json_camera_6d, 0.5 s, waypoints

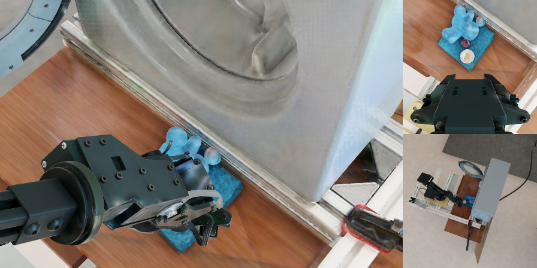R -24 82 557, 3 29 96, 99 10 -6, 42. Camera 616, 0 -53 -85
{"arm": {"position": [-0.024, 0.082, 0.557], "rotation": [0.110, -0.953, 0.283, 0.993, 0.096, -0.063], "gripper": 0.042}}

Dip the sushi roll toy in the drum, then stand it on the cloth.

{"done": true}
